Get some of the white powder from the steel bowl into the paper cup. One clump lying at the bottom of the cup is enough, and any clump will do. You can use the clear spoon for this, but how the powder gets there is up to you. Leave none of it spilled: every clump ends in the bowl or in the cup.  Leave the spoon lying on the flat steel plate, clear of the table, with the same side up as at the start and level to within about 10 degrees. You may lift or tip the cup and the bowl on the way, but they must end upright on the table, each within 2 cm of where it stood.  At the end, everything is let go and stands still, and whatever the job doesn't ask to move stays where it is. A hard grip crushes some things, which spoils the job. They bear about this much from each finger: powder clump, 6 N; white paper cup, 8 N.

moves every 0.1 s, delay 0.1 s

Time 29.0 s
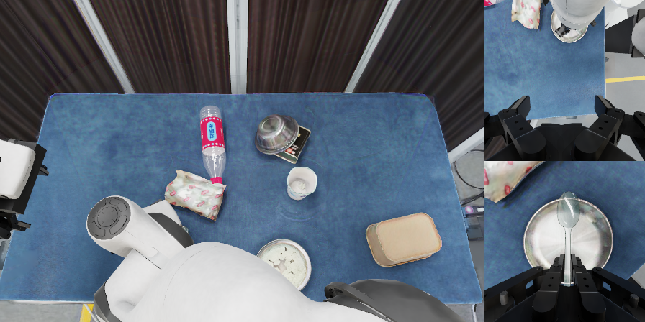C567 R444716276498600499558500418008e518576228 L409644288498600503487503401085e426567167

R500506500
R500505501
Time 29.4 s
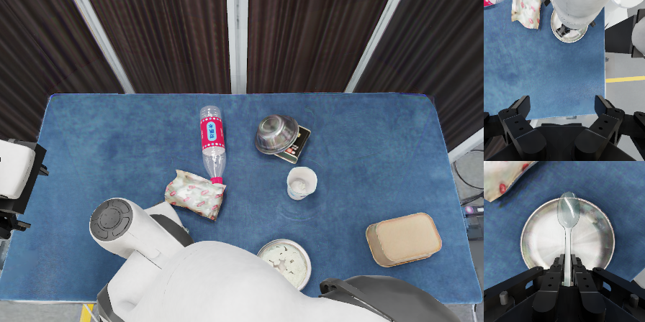C567 R444717276498600499558500418008e517577229 L409644288498600503487503401085e426567167

R500502500
R500502500
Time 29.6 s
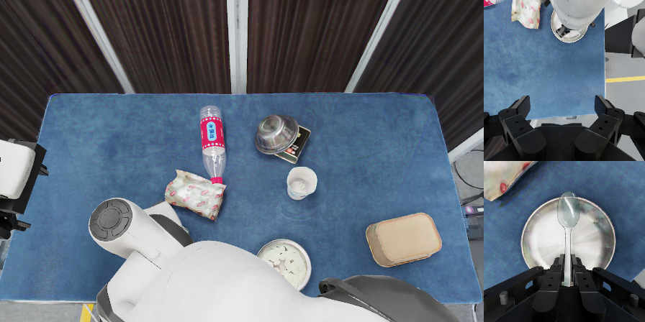C567 R444718276498600499558500418008e517577229 L409644288498600503487503401085e426567167

hold
hold
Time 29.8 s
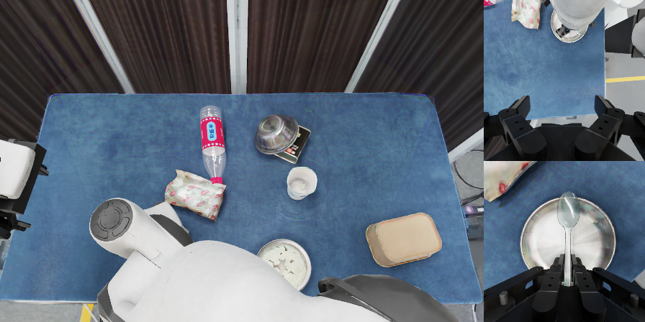C567 R444718276498600499558500418008e517577229 L409644288498600503487503401085e426567167

hold
R499501500499500500516
R499501500499500500516
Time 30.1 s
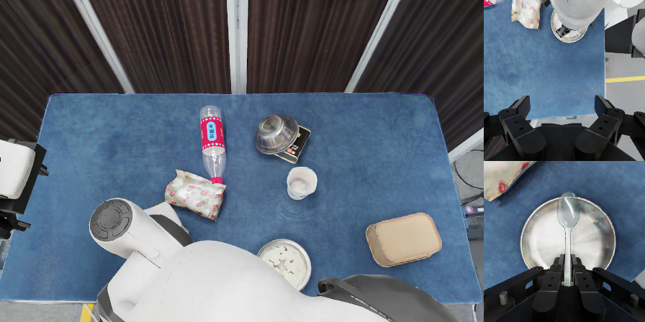C567 R444718276498600499558500418010e517577229 L409644288498600503487503401085e426567167

R499500499499500500512
hold
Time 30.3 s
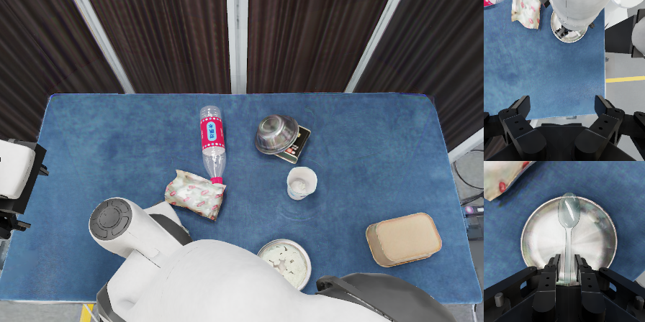C567 R444718276498600498558500418022e517577229 L409644288498600503487503401085e426567167

R500479499
R501459500
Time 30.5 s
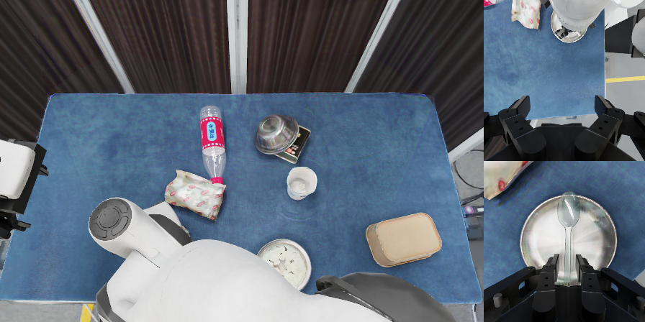C567 R444717276498600498558500418023e518576228 L409644288498600503487503401085e426567167

R501441500
R502441497
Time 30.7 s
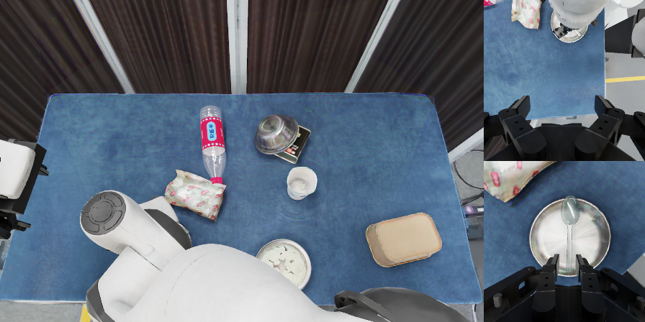C567 R444707276498600498558500418023e521573224 L409644288498600503487503401085e426567167

R501469498
R501493499
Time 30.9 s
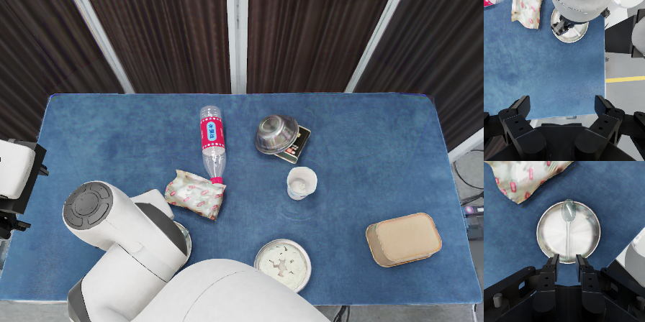C567 R444695276498600498558500418023e525569219 L409644288498600503487503401085e426567167

R500508500
R499504501
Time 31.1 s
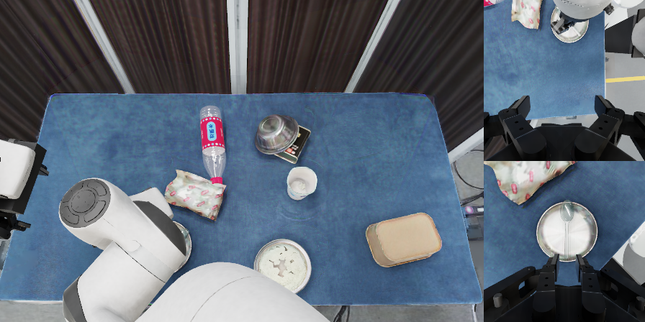C567 R444695276498600498558499418023e526568219 L409644288498600503487503401085e426567167

R499498501
hold
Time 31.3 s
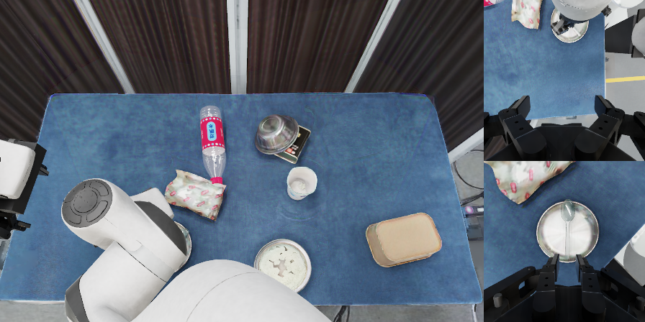C567 R444695276498600498558500418023e525568219 L409644288498600503487503401085e426567167

hold
hold
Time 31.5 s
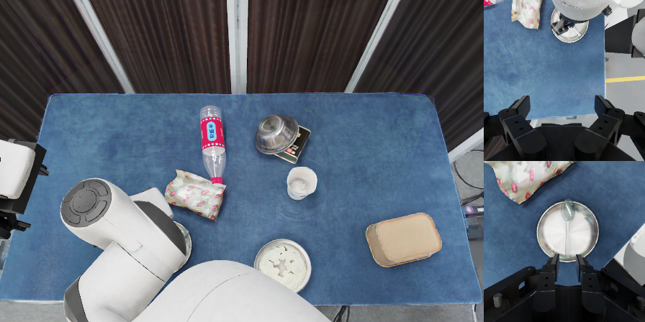C567 R444695276498600498558500418023e525568219 L409644288498600503487503401085e426567167

hold
hold
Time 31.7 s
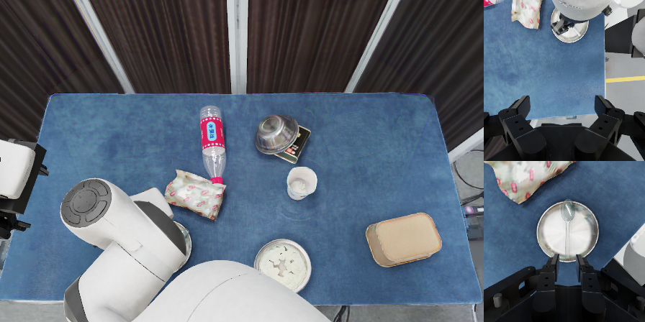C567 R444696276498600498558499418023e525568219 L409644288498600503487503401085e426567167

hold
hold
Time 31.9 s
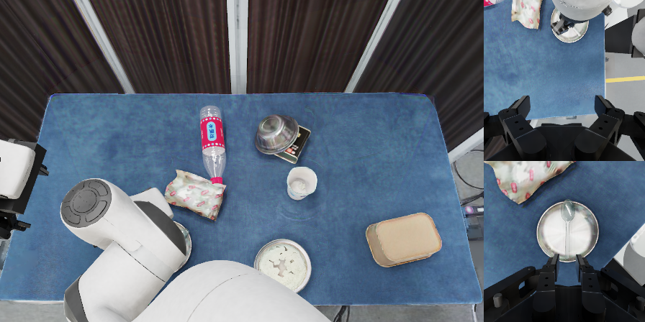C567 R444696276498600498558499418023e525568219 L409644288498600503487503401085e426567167

hold
hold
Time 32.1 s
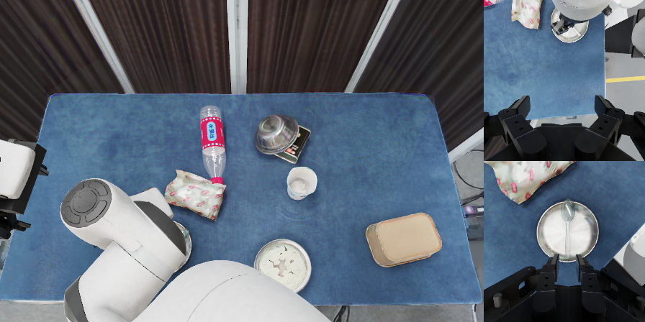C567 R444696276498600498558499418023e525568219 L409644288498600503487503401085e426567167

hold
hold
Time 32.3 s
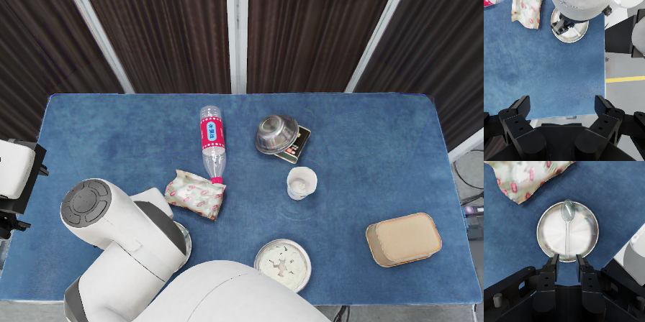C567 R444696276498600498558499418023e525568219 L409644288498600503487503401085e426567167

hold
hold
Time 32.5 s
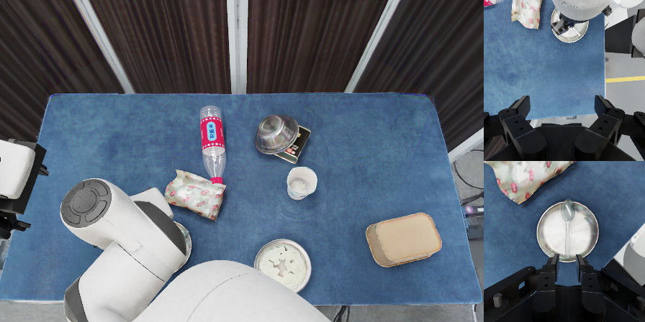C567 R444696276498600498558499418023e525568219 L409644288498600503487503401085e426567167

done
